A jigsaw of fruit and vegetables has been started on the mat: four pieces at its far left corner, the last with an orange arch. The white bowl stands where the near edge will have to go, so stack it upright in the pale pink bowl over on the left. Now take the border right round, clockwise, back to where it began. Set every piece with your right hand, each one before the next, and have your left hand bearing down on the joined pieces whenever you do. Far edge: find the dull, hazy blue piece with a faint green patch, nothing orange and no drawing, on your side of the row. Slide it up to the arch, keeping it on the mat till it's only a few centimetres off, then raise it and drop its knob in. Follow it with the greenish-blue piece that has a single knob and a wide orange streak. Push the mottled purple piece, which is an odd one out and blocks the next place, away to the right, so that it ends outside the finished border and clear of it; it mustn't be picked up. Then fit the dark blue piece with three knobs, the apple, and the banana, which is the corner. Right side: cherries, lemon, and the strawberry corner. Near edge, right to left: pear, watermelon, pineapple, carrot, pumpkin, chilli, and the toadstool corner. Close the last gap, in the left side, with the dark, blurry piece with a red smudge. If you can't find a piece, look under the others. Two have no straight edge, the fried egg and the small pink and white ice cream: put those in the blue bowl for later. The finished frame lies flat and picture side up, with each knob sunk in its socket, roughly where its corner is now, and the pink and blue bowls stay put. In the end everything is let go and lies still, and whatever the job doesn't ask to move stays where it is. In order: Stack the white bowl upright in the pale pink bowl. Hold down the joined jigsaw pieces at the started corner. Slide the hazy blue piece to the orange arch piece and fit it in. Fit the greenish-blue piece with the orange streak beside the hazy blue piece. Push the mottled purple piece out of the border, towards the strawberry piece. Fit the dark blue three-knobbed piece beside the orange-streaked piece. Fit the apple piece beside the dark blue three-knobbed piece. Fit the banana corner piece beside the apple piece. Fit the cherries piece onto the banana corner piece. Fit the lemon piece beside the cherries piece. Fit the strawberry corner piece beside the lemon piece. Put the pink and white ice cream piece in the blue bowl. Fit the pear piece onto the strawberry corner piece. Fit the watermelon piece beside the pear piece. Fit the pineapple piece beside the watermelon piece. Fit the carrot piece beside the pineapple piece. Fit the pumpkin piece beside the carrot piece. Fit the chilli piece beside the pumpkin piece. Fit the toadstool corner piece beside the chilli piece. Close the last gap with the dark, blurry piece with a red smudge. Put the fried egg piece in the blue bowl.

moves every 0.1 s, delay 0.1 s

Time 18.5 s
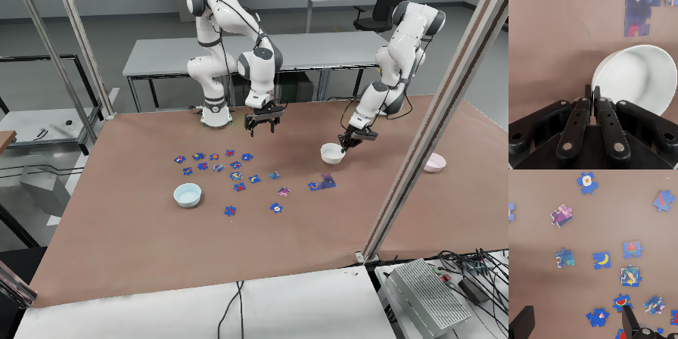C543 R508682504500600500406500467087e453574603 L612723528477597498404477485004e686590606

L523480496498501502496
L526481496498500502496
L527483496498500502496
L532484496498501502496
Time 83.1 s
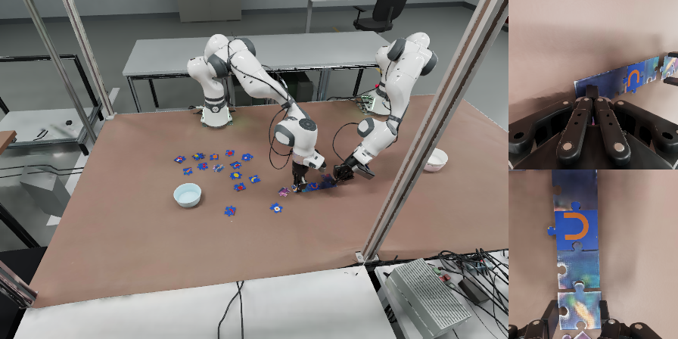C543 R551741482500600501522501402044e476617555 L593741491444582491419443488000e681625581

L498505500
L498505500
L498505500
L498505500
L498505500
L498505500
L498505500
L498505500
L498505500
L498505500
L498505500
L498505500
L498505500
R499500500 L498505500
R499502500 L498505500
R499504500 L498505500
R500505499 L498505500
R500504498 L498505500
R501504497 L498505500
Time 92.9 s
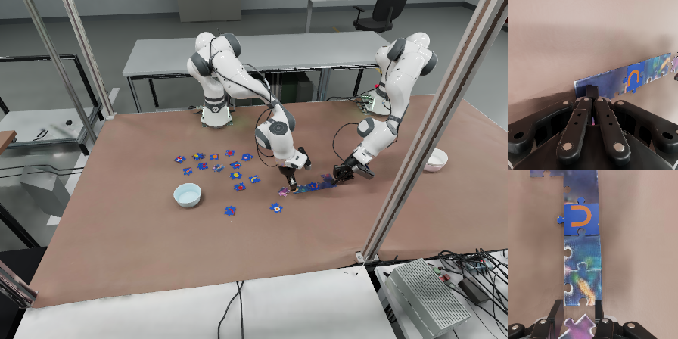C543 R545739482525597506521500402034e460612551 L593741491444582491419443488000e681625581

R501503499 L498505500
R501502500 L498505500
R501502500 L498505500
L498505500
L498505500
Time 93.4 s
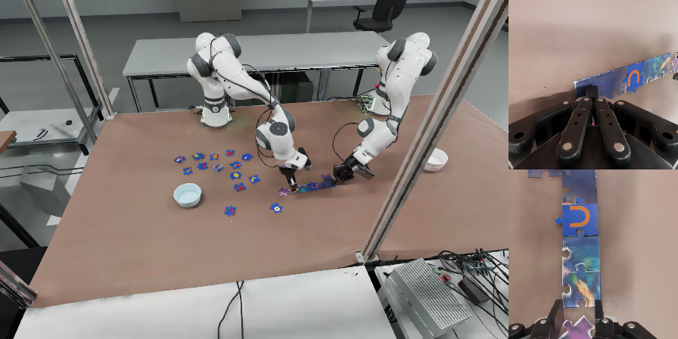C543 R545739481525597506521500402034e460613551 L593741491444582491419443488000e681625581

L498505500
L498505500
L498505500
R498501500 L498505500
R498503500 L498505500
R499505500 L498505500
R499506500 L498505500
R500507500 L498505500
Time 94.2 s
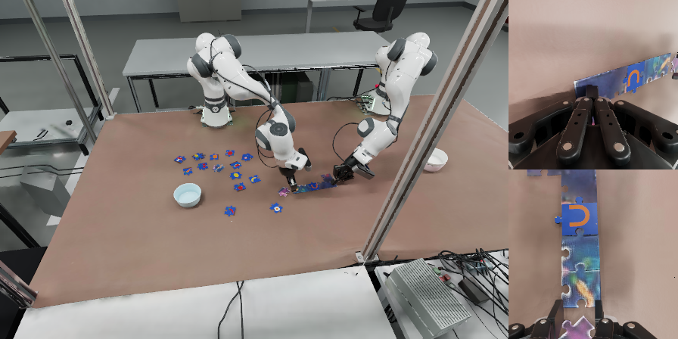C543 R545740481525597506521501402034e460613551 L593741491444582491419443488000e681625581

R500507499 L498505500
R501506499 L498505500
R501505498 L498505500
R501504498 L498505500
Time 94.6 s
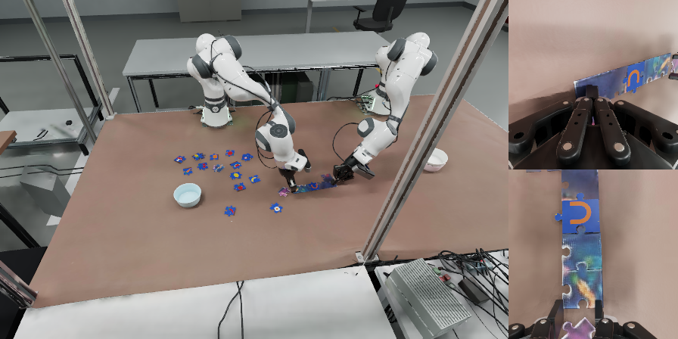C543 R545742482525597507521501402034e461614550 L593741491444582491419443488000e681625581

R501503498 L498505500
R501502498 L498505500
R501501498 L498505500
R501501498 L498505500
R501501498 L498505500
R500501498 L498505500
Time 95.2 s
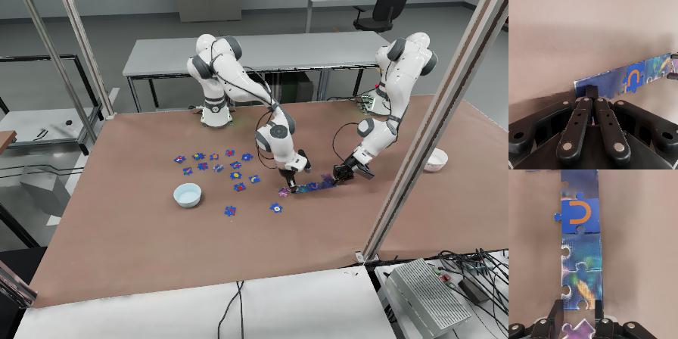C543 R545742482525597507521501402034e461615550 L593741491444582491419443488000e681625581

L498505500
L498505500
L498505500
L498505500
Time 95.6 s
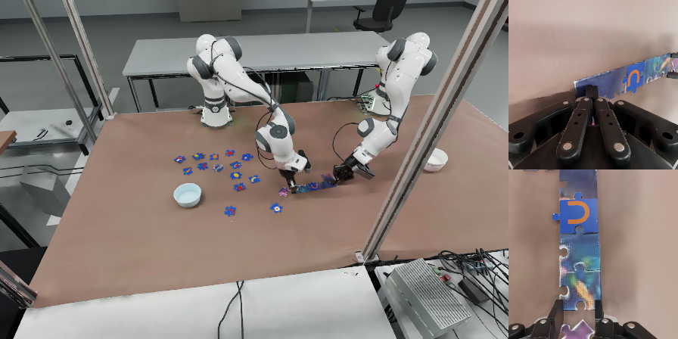C543 R545742481525597506521501402034e461615550 L593741491444582491419443488000e681625581

L498505500
R495500500 L498505500
R490501501 L498505500
R486501502 L498505500
R482501503 L498505500
R479500505 L498505500
R476500507 L498505500
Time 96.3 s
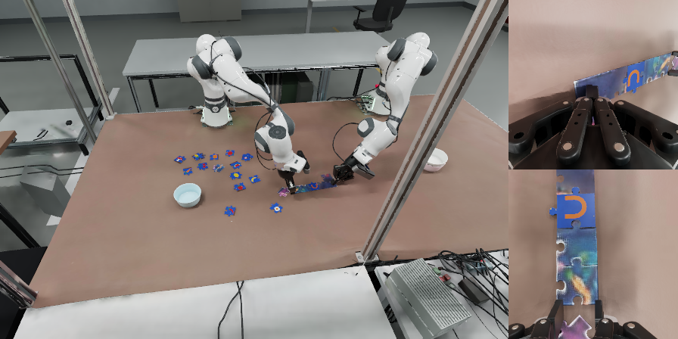C543 R544743480525597505521500402034e460615550 L593741491444582491419443488000e681625581

R474499509 L498505500
R471498511 L498505500
R470497512 L498505500
R470496513 L498505500
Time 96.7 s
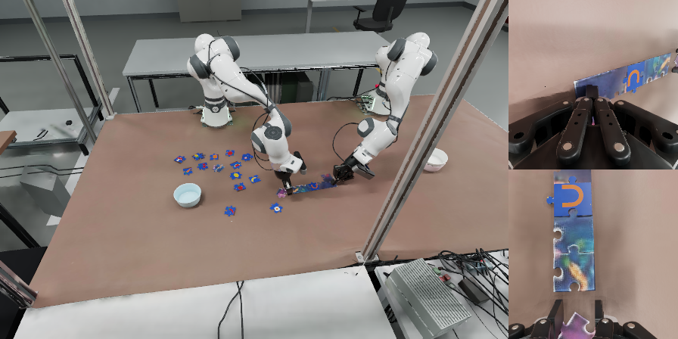C543 R540743479526597505521499402034e458614550 L593741491444582491419443488000e681625581

R471498513 L498505500
R473499512 L498505500
R474501512 L498505500
R475502512 L498505500
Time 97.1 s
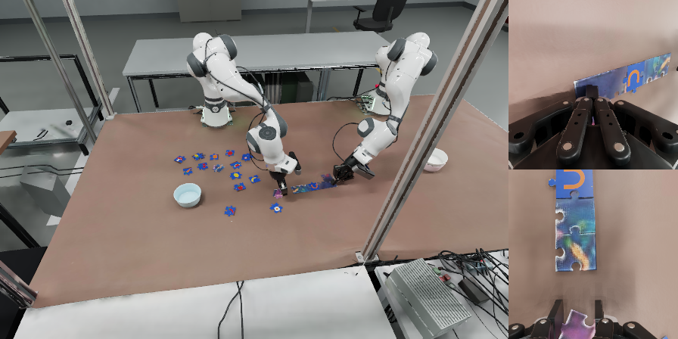C543 R534743478525597505521499402034e455613550 L593741491444582491419443488000e681625581

R474501511 L498505500
R472500511 L498505500
R470501511 L498505500
R470501511 L498505500
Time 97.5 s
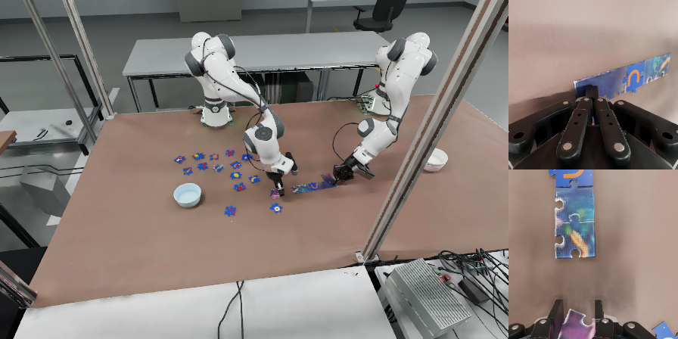C543 R531743477526597504521499402034e453612550 L593741491444582491419443488000e681625581

R470501512 L498505500
R468498512e482487507 L498505500
R464497511 L498505500
R464496511 L498505500
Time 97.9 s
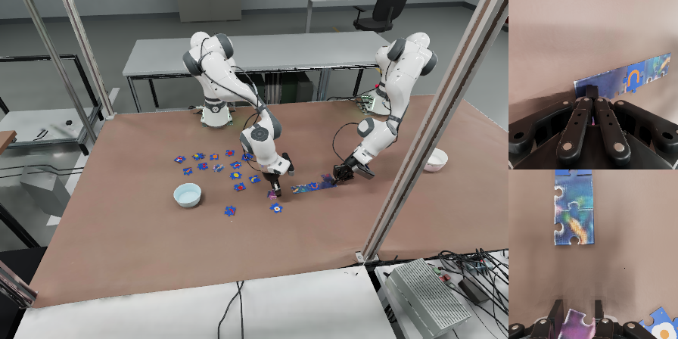C543 R527743476526597504521498402034e451612550 L593741491444582491419443488000e681625581

R469497512 L498505500
R473497514 L498505500
R476497514 L498505500
R476497514 L498505500
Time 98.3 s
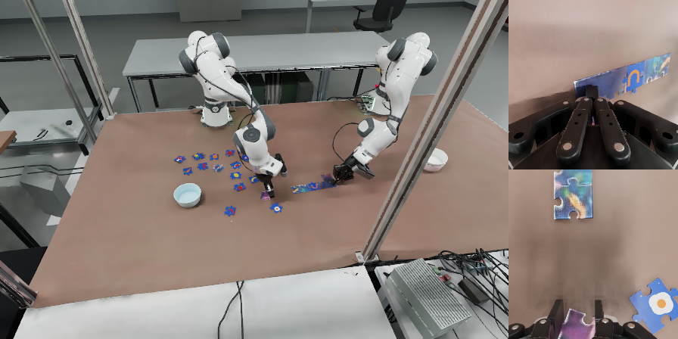C543 R520743474526597504521498402034e448611550 L593741491444582491419443488000e681625581

R475497514 L498505500
R474497514 L498505500
R473496513 L498505500
R474496514 L498505500
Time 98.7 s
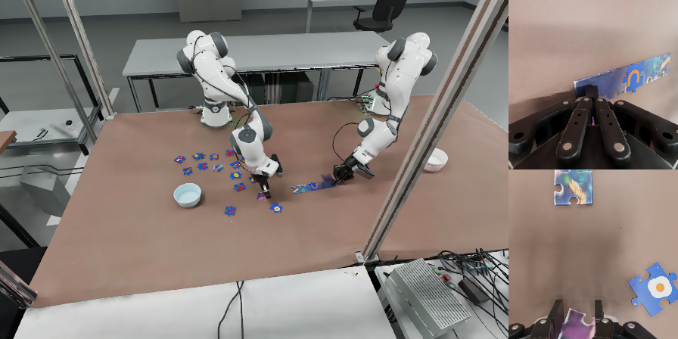C543 R516743473526597504521498402034e446610551 L593741491444582491419443488000e681625581

R474496514 L498505500
R475495514 L498505500
R475495514 L498505500
R475494514 L498505500
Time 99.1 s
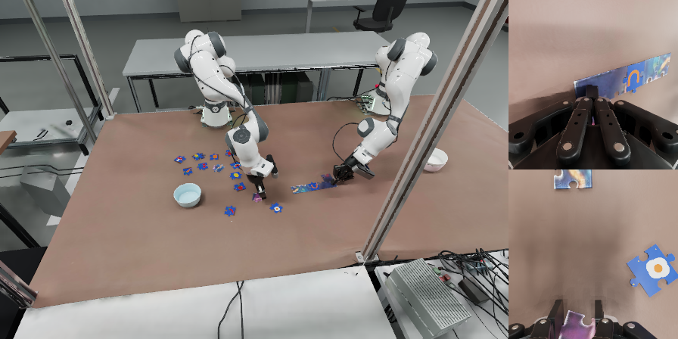C543 R510743472526597503521498402034e443610551 L593741491444582491419443488000e681625581

R479493515 L498505500
R481495516 L498505500
R483495517 L498505500
R484495517 L498505500
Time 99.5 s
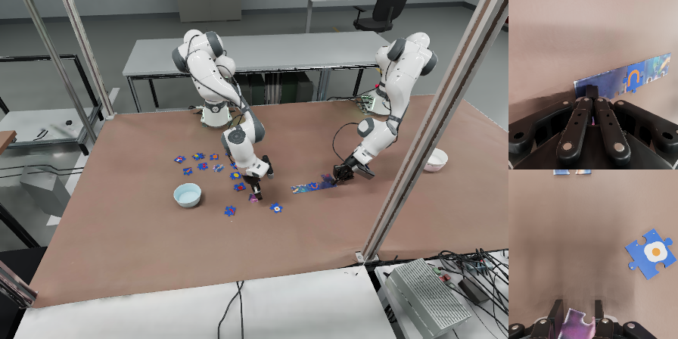C543 R506743471526597503521498402034e441609551 L593741491444582491419443488000e681625581

R486495517 L498505500
R485496517503500500500 L498505500
R483495517503500500500 L498505500
R482495516503500500500 L498505500
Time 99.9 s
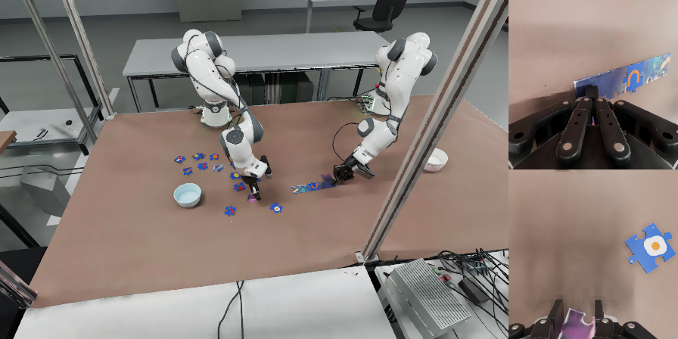C543 R504743471526597503521497402034e440609551 L593741491444582491419443488000e681625581

R485495517503500500500 L498505500
R488495517503500500500 L498505500
R491495518503500500500 L498505500
R493495518503500500500 L498505500
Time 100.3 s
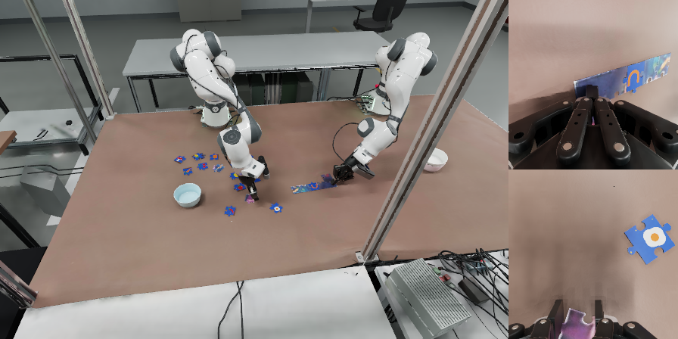C543 R502743470526597503521497402034e439609551 L593741491444582491419443488000e681625581

R500500500500500500500 L498505500
L498505500
L498505500
L498505500
L498505500
L498505500
L498505500
L498505500
L498505500
L498505500
L498505500
L498505500
R503490501500500502500 L498505500
R507480501500500503500 L498505500
R506467501499500510519 L498505500
R504458502499500517519 L498505500
R500456503499502520529 L498505500
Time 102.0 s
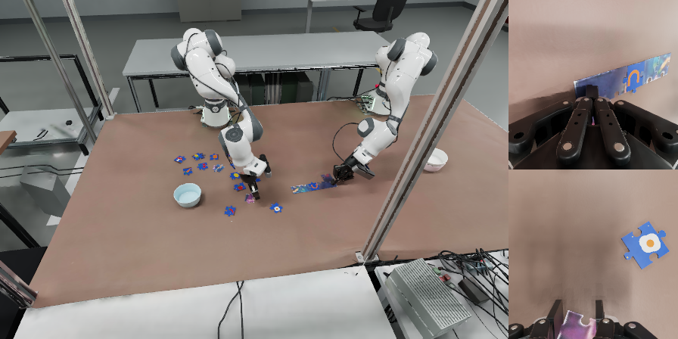C543 R503739470523597502523497403042e441607553 L593741491444582491419443488000e681625581

R497458503499502521516 L498505500
R495467502499503517516 L498505500
R492476501499503514506 L498505500
R491487500499503509505 L498505500
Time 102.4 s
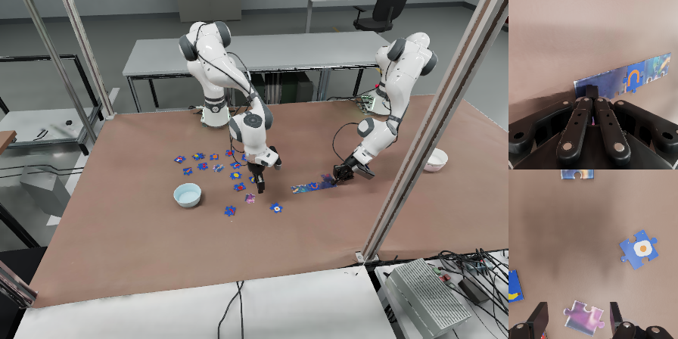C543 R505728471507600501524499403067e449601558 L593741491444582491419443488000e681625581

R491494500500503506500 L498505500
R492497500500503504500 L498505500
R493497500500503504500 L498505500
R494497500500503504500 L498505500
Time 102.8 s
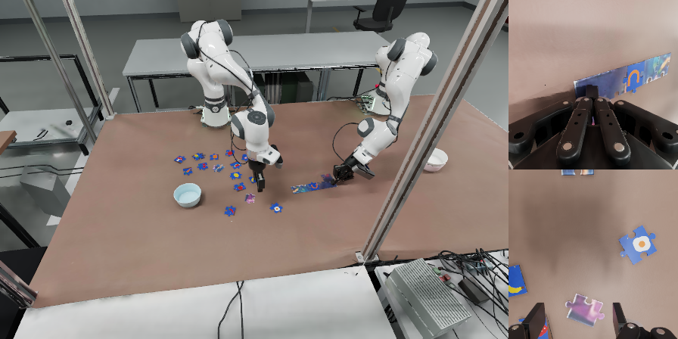C543 R504726470503600500524499403070e451599559 L593741491444582491419443488000e681625581

R495497501500503503500 L498505500
R497497500500502503500 L498505500
R498497500 L498505500
R499497500 L498505500
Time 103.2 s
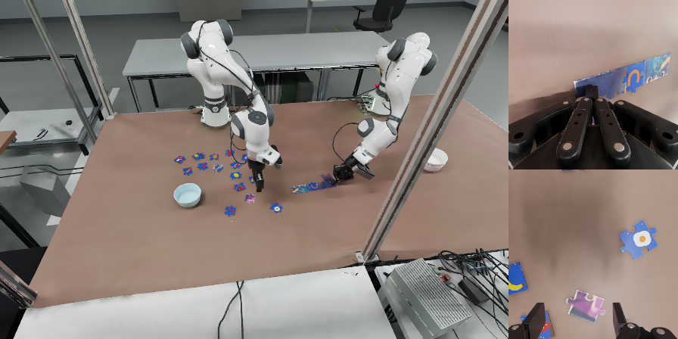C543 R503726470501600500522500402070e451599559 L593741491444582491419443488000e681625581

L498505500
L498505500
L498505500
L498505500
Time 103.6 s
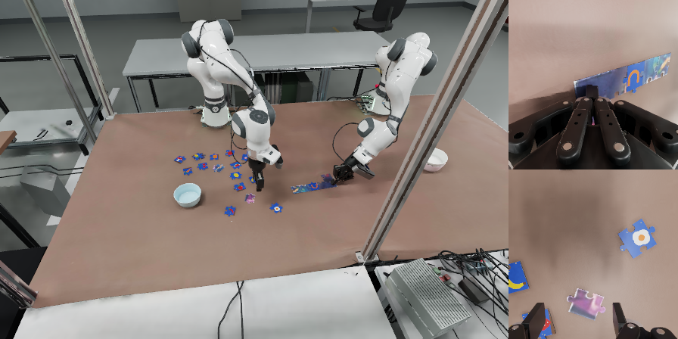C543 R503725470499600500521500402070e451599560 L593741491444582491419443488000e681625581

L498505500
L498505500
L498505500
R490504511500495499500 L498505500
R480507522500490499500 L498505500
R471510532500486499500 L498505500
R465510537500484499500 L498505500
R464507540499483498500 L498505500
R466506542499482498500 L498505500
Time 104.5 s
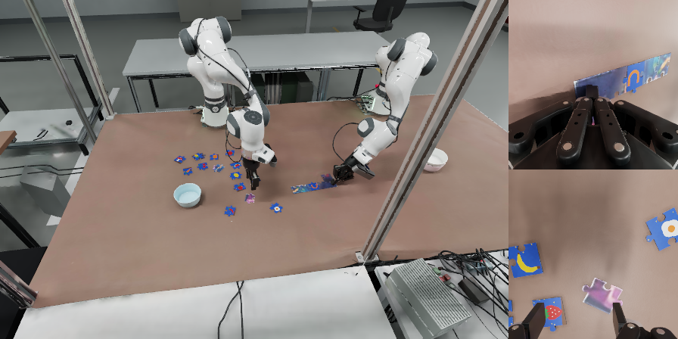C543 R496728476498600501530502405070e449597561 L593741491444582491419443488000e681625581

R467505542499482497500 L498505500
R468505542499482497500 L498505500
R467505542498482497500 L498505500
R467505541498482498500 L498505500
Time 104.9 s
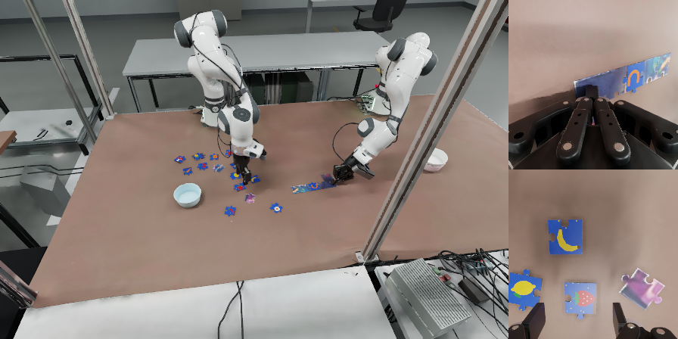C543 R485732487498600502547503412070e444591567 L593741491444582491419443488000e681625581

R468504541498482498500 L498505500
R468504541498482498500 L498505500
R468504540498482498500 L498505500
R468504539498482498500 L498505500
